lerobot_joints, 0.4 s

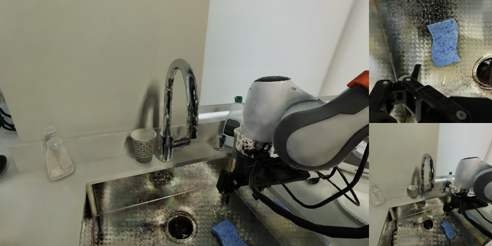R joints 19 7 12 -139 -4 147 43, 418 256 17, 0 0 -100, 18 98 0, 88. Camera 140 570 416, 83 -37 -41, -38 -92 6
{"j1.pos": 19.3, "j2.pos": 6.7, "j3.pos": 11.7, "j4.pos": -139.4, "j5.pos": -3.6, "j6.pos": 146.6, "j7.pos": 43.1, "grip.pos": 100}

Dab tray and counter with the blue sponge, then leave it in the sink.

{"j1.pos": 19.4, "j2.pos": 7.0, "j3.pos": 11.7, "j4.pos": -139.2, "j5.pos": -3.7, "j6.pos": 146.8, "j7.pos": 43.3, "grip.pos": 100}
